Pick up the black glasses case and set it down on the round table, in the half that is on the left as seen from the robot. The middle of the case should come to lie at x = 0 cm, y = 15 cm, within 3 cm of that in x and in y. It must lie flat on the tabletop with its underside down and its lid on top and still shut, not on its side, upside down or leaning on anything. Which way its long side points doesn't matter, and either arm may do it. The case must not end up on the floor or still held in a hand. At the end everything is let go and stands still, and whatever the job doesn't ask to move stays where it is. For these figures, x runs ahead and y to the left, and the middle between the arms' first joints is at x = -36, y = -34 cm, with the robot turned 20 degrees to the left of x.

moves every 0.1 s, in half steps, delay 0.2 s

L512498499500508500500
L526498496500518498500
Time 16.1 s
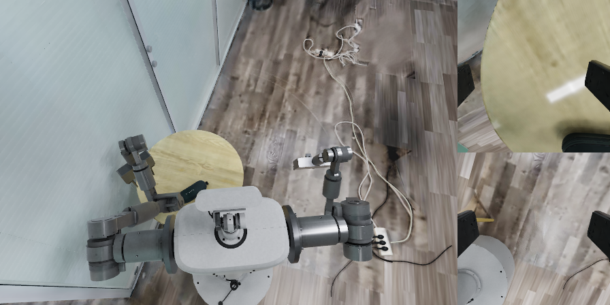C562 R594821398495596527600503508094e615805334 L384819383498600496574504568094e415793341

L549496492498534498500
L569494487498548496500
L583492486498556496500
L587492485496560496500
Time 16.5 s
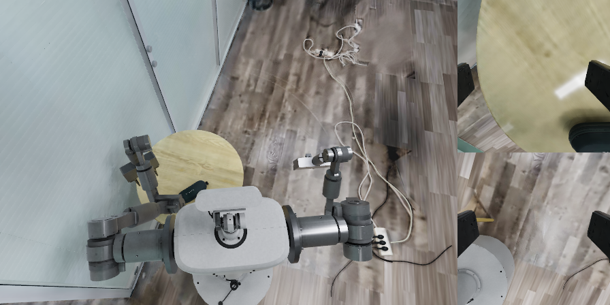C562 R594821398495596527600503508094e615805334 L392817382498600496588504548094e417794340

L590492483496564496500
L590492483496564498500
L592494483496562498500
L592496483496562498500
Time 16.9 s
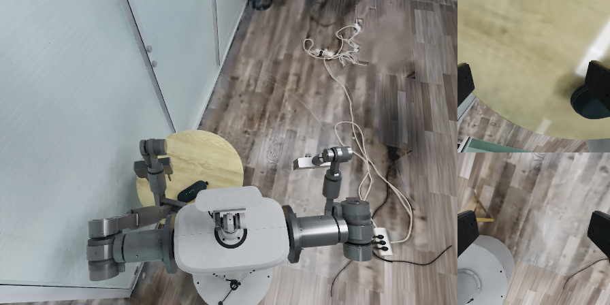C562 R594821398495596527600503508094e615805334 L410815379497600494600504503094e423795337

L590498483496564498500e539498483
L590500483496564500500
L590502483496562500500
L590502483494564500500
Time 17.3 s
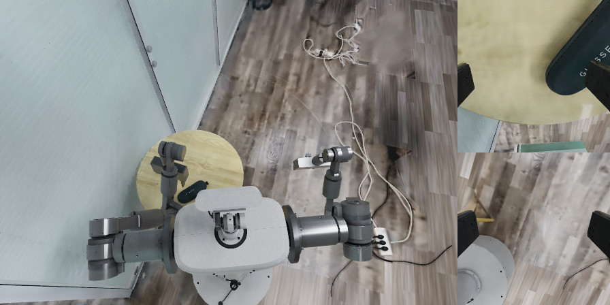C562 R594821398495596527600503508094e615805334 L429815377494600494590503457094e429795335

L579504484496556500500
L567506487498548500500
L549506490498534500500
L533504493498522500500
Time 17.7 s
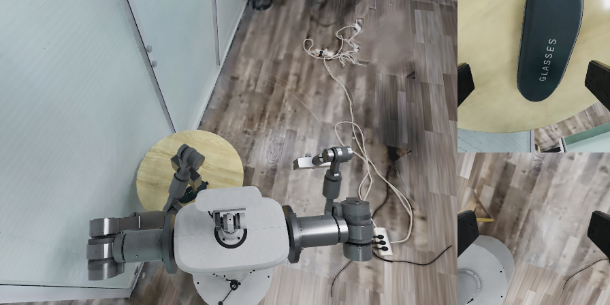C562 R594821398495596527600503508094e615805334 L443815374491599494568502426094e430795334

L516502495498510500500e485498511
L506500498e485500511
hold
hold
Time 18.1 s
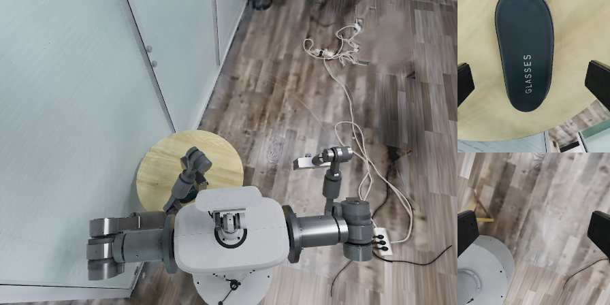C562 R594821398495596527600503508094e615805334 L450817372489599494556501417094e430795335

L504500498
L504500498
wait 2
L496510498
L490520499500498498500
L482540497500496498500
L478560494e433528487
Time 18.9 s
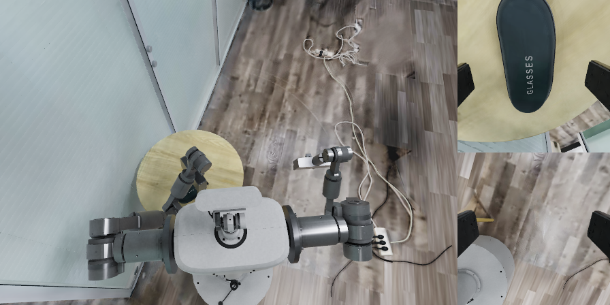C562 R594821398495596527600503508094e615805334 L449818373490599494557501418094e427796335

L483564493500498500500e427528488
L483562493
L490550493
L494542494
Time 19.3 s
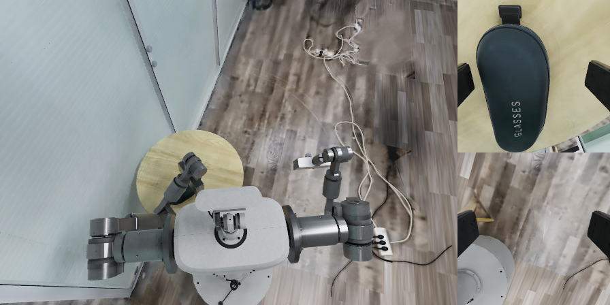C562 R594821398495596527600503508094e615805334 L445830372491599494559501419094e417801332

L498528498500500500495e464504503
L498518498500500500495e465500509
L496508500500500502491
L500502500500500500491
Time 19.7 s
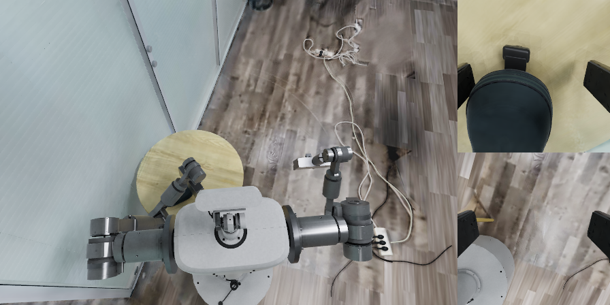C562 R594821398495596527600503508094e615805334 L445837371491599494558500419091e411803329

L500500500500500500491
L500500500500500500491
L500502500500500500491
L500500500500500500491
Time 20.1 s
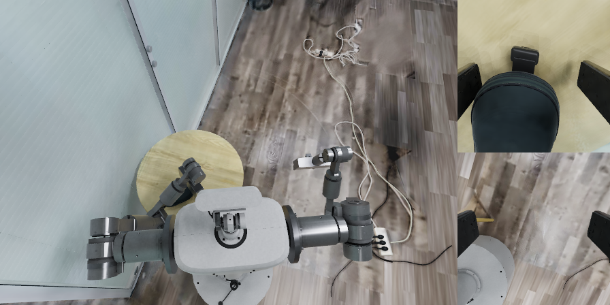C562 R594821398495596527600503508094e615805334 L444837371491599494559501419077e410803330

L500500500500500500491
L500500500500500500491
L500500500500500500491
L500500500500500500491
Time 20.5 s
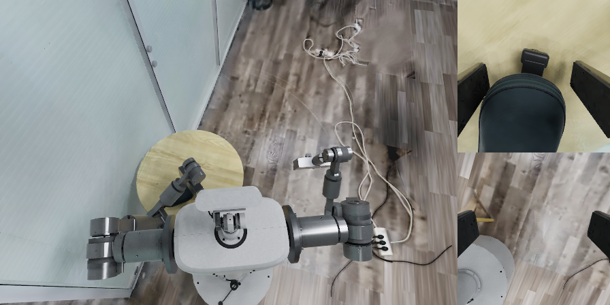C562 R594821398495596527600503508094e615805334 L445837371491599494559501419065e410803330

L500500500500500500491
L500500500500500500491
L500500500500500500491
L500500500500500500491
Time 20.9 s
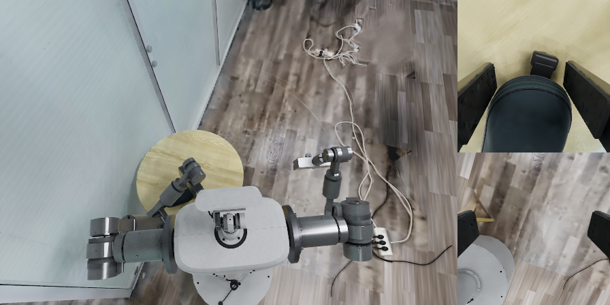C562 R594821398495596527600503508094e615805334 L445837371491599494559501419055e410803330

L500500500500500500495
L500500500500500500540
L500500500500500500540
L500500500500500500523
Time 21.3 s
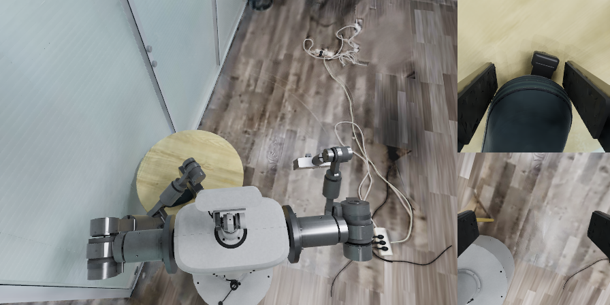C562 R594821398495596527600503508094e615805334 L445837371491599494559501419063e410803330

hold
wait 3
L496500496498506502500
L491498489496512506500
L475494480495524510500
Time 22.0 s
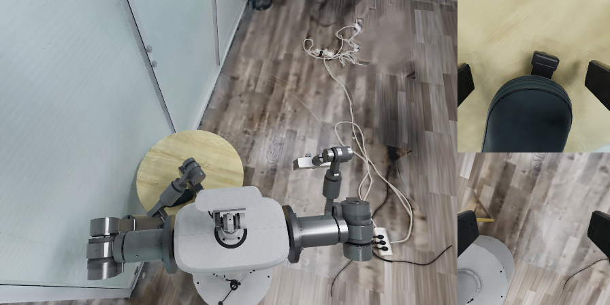C562 R594821398495596527600503508094e615805334 L445837370491599494558500418094e410803330

L464492475493534513500
L450496474493528513500e459498513
L444500478495520510500e450502504
L449504482498510506500
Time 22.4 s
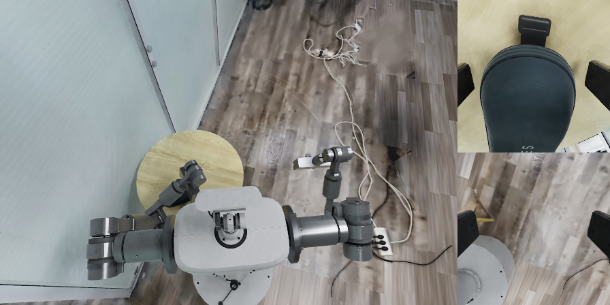C562 R594821398495596527600503508094e615805334 L437837365480598492540500408094e405803331

L459506485
L473506490
L483504493
L492502497
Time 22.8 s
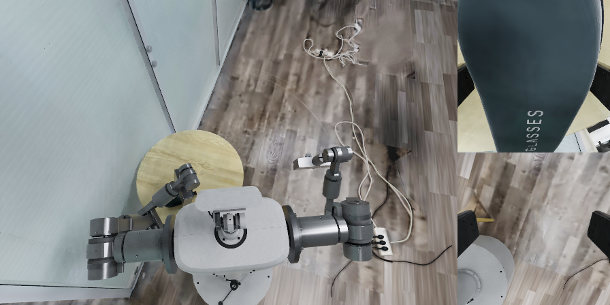C562 R594821398495596527600503508094e615805334 L429837363477597492536501407094e398803331

hold
hold
hold
L500500500500500500495
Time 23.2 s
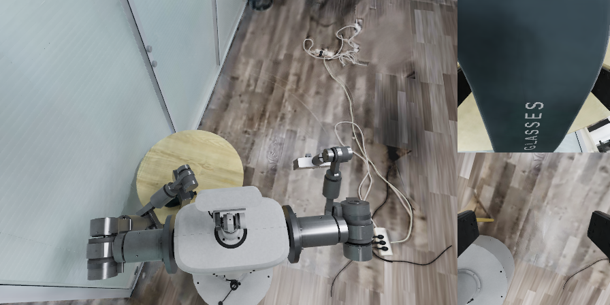C562 R594821398495596527600503508094e615805334 L428837362477597492536501407094e396804330

L500500500500500500495
L500500500500500500491
L500500500500500500491
L500500500500500500491
L500500500500500500491
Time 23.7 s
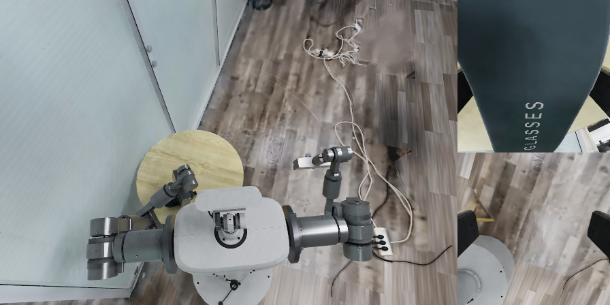C562 R594821398495596527600503508094e615805334 L428837362477597492536501407085e396804330

L500500500500500500491
L500500500500500500491
L500500500500500500491
L500500500500500500491
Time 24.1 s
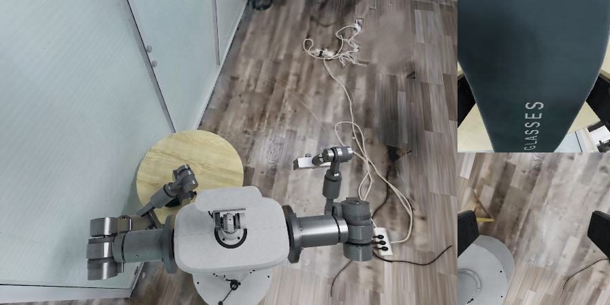C562 R594821398495596527600503508094e615805334 L428837362477597492536501407072e396804330

L500500500500500500495
L500500500500500500495
L500500500500500500495
L500500500500500500506
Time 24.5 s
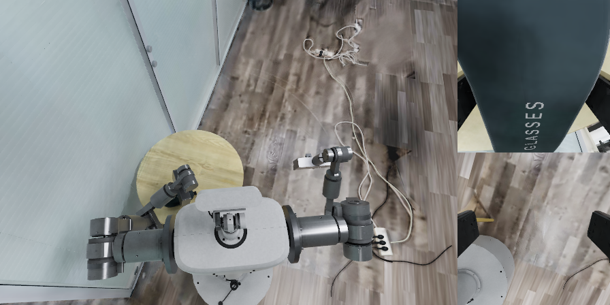C562 R594821398495596527600503508094e615805334 L428837362477597492536501407072e396804330

hold
hold
L500486502
L498472504
L484458529
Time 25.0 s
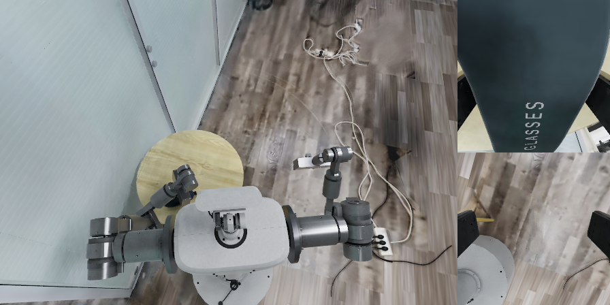C562 R594821398495596527600503508094e615805334 L428837362477597492536501407072e397803331

L476448552
L461456583
L450468602
L443482612
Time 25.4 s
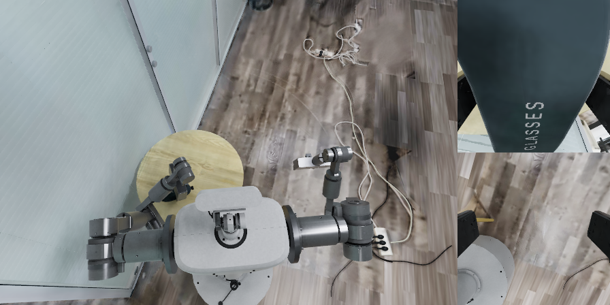C562 R594821398495596527600503508094e615805334 L423828372478597492535500406072e394797339

L443492612e435438563
L448504602e440442553
L451512594
L460524577
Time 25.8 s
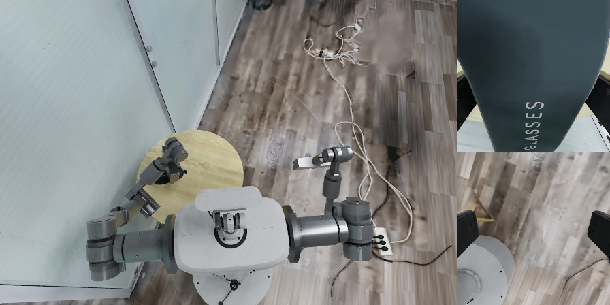C562 R594821398495596527600503508094e615805334 L411826395477597492535500406072e385787351

L467530564
L479534542
L486536527
L493528511
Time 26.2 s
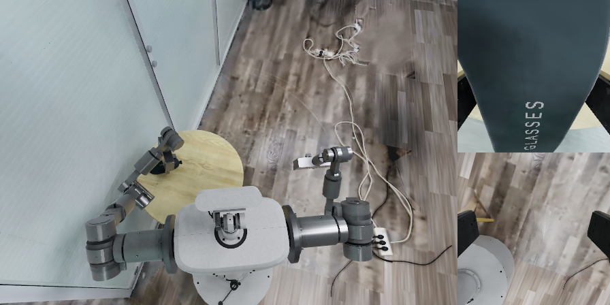C562 R594821398495596527600503508094e615805334 L405832407477597491535500406072e380781356

L498520504
L500510502
hold
hold
